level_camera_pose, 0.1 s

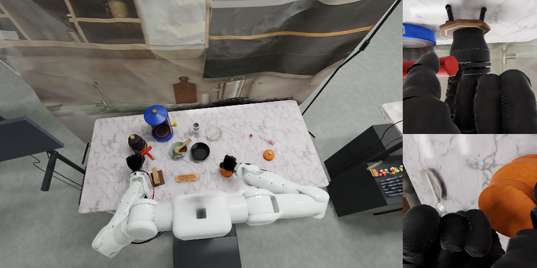R 146 1286 474, 14 98 16, 74 1 -67, 60, tips -17 -115 208, -21 -188 196, -12 -132 120, 20 -127 119, 24 -145 107. L -421 1256 540, 32 62 72, -69 -37 62, 21, tips -10 141 207, -5 164 191, -15 134 118, 3 130 109, 11 131 104. Camera 1367, -2 88 48, 100 3 0
R537822369514598516574501433060t500500500i500500500m500500500r500500500l500500500 L395814385532562572431463562021t500500500i500500500m500500500r500500500l500500500

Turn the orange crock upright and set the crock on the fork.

R536822369514598516574500433017 L401814379532562572431464563000t499500500
